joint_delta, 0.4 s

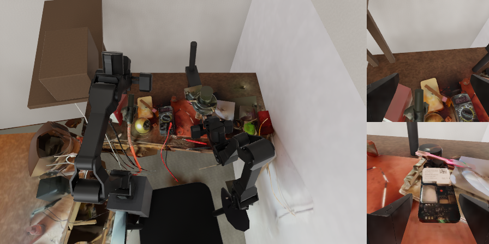R joints 28 103 17 61 13 5, 344 -89 39, 88 22 -41, 25 -97 1, 57. L joints -1 71 75 -44 0 0, 358 227 299, 78 -1 -63, -1 -100 0, 86. Camera -158 6 949, 47 2 -88, 8 -100 2

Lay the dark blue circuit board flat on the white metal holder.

R509468484477510507501 L500500500500500500501
